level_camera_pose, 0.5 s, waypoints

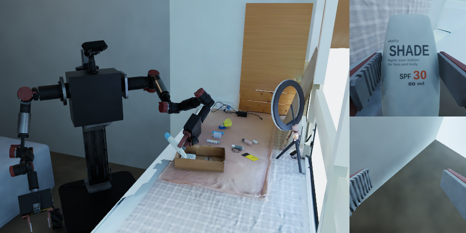R -600 934 1119, 33 68 -66, -90 2 -43, 70. L 27 622 1276, -51 52 -68, -8 -82 -56, 52. Base. Head 28 46. Camera 843, 0 34 94, 100 0 0
R350734530533568434410502457070 L507656569449552432492418444052 B500500500 E500500

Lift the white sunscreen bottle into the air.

R350734530533568434410503457070 L469640558428520434511409461012 B500500498
